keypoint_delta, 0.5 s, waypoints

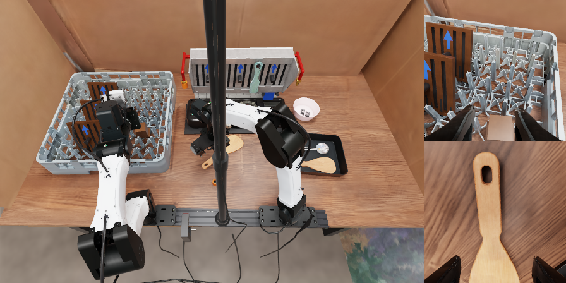R 6 799 454, -1 100 2, -64 -2 77, 49. L -304 619 499, -19 42 89, 98 0 21, 30. Camera 880, 0 86 52, 100 1 0

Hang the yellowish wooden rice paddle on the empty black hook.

R503526495509497492501502496 L500500500496500499505500501
